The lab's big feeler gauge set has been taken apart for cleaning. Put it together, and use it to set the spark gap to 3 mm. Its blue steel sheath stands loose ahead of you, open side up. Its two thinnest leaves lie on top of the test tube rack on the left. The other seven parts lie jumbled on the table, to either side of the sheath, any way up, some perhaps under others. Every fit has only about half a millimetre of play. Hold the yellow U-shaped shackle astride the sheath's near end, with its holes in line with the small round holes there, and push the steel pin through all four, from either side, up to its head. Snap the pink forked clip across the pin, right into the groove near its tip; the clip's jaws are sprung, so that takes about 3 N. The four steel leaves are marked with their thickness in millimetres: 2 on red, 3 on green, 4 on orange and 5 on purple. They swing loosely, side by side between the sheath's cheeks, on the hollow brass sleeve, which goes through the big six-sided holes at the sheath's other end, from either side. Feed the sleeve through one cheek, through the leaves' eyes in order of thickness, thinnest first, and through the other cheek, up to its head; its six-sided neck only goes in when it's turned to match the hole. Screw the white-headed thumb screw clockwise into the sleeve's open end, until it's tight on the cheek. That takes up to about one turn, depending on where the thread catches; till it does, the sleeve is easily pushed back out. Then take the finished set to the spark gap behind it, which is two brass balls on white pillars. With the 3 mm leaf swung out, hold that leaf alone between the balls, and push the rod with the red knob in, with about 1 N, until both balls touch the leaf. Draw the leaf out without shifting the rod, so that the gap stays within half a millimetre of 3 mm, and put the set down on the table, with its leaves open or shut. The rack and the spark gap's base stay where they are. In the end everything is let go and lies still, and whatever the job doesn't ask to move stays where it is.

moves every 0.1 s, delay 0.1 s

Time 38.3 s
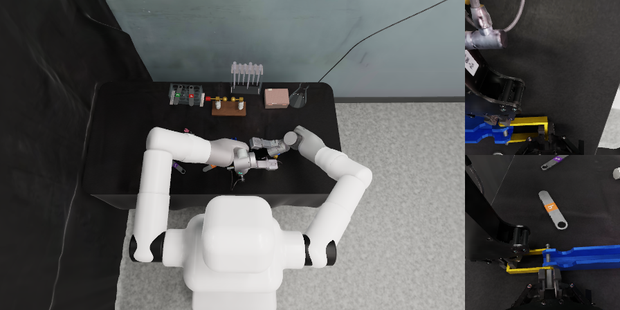C571 R516806347420557482485509598012e603719307 L513808332499600507515508401004e450696325

hold
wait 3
L501500501499500500514
L501500501499499500514
L500500501500500500511
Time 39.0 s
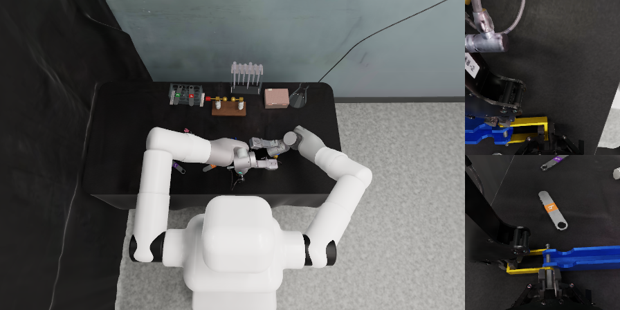C571 R516806348419557483485509598012e603719307 L514808332499600506516506401014e450696325

L498501501
hold
hold
hold
